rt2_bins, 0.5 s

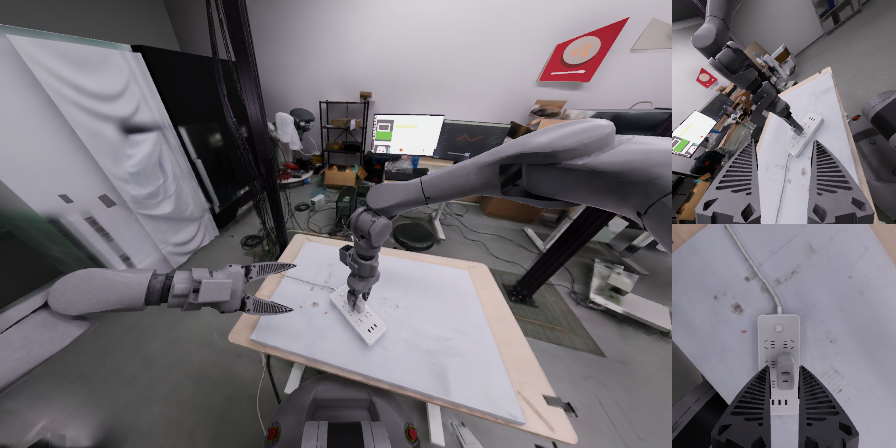R 419 -55 69, 1 1 -100, 61 -79 0, 50. L 349 145 251, 35 -82 -46, -79 1 -61, 98. Base. Camera 47 24 674, 81 0 -59, 0 -100 0

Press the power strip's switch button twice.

0 143 135 129 127 126 127 145 128 128 128 128 128 128 43 128 128 128
